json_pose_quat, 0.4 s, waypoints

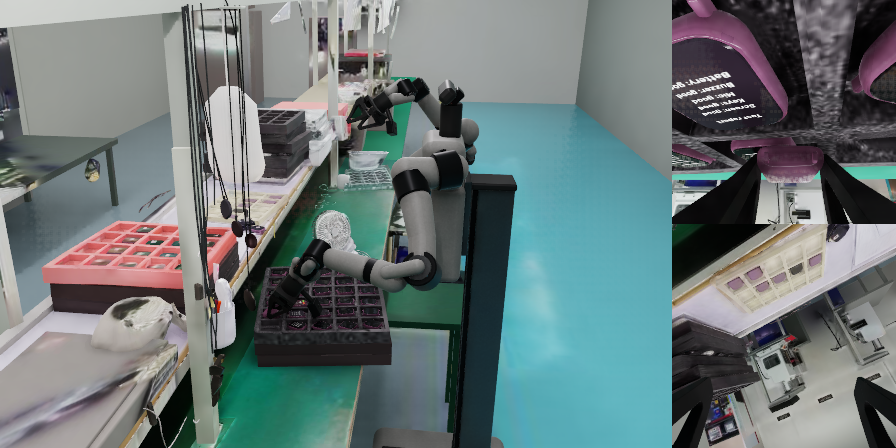R 279 -248 562, 79 2 -62, 29 87 39, 89. L 455 216 114, 57 -2 -82, 4 100 0, 38. Camera 42 1792 968, 14 -93 -34, -99 -15 0
{"right": {"position": [0.279, -0.248, 0.562], "rotation": [0.421, 0.222, 0.872, 0.116], "gripper": 0.089}, "left": {"position": [0.455, 0.216, 0.114], "rotation": [0.297, 0.017, 0.955, -0.005], "gripper": 0.038}}

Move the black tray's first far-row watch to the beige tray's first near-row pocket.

{"left": {"position": [0.455, 0.216, 0.132], "gripper": 0.031}}
